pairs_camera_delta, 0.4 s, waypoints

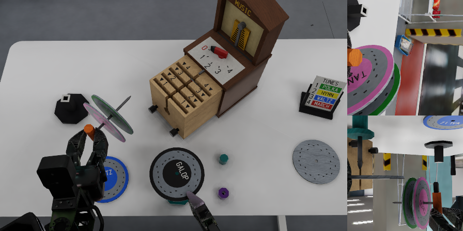R 40 185 721, -51 -77 38, 0 -44 -90, 4. L -186 40 706, -6 -67 74, 99 -11 -2, 20. Camera 858, -1 -44 -90

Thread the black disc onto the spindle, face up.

R: position x=+3 y=+4 z=+3 rotation rx=+0.0 ry=+0.8 rz=+0.2 grip=-4 | L: position x=+0 y=+0 z=+0 grip=-20
